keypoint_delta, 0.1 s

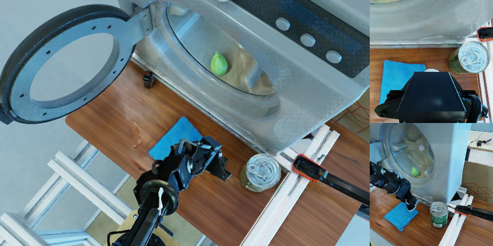R 45 659 120, 36 89 27, 76 -11 -64, 27. Camera 770, 0 96 27, 100 0 0

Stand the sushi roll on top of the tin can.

R525493495518496492497498501
